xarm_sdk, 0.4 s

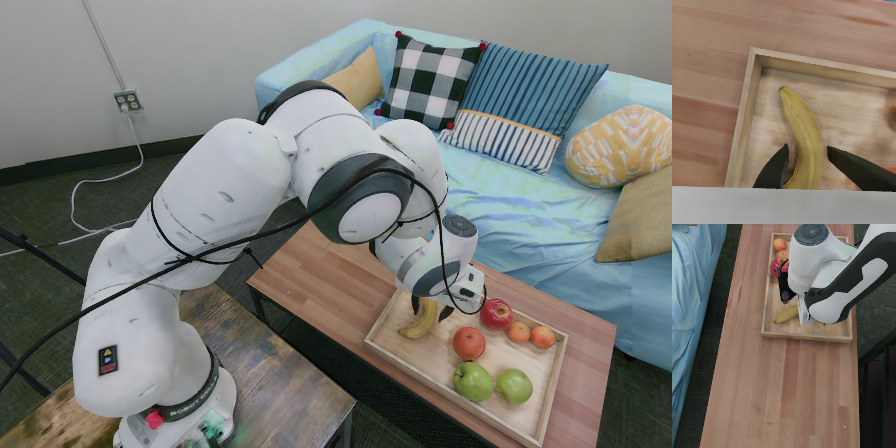R 505 -243 20, 0 0 -100, 26 -97 0, 55. Camera -19 -361 875, 53 44 -73, 63 -78 -1
arm.set_servo_cartesian([505.4, -243.0, 20.1, 179.8, -0.1, 15.2])
arm.set_gripper_position(584)

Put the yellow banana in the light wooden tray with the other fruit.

arm.set_servo_cartesian([504.0, -242.0, 99.9, 180.2, 0.0, 15.3])
arm.set_gripper_position(846)
